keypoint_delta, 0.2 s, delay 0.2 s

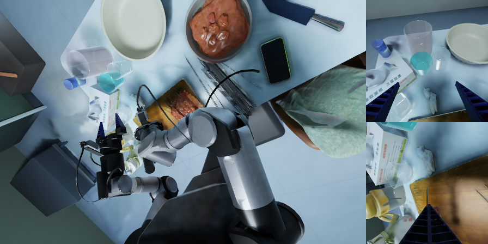R -402 666 -409, -60 80 -4, 76 59 27, 1. L -522 548 -355, -44 56 70, 85 2 52, 103. Camera 787, -28 84 -47, 95 32 0

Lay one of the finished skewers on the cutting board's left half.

R466534481497497500490493495
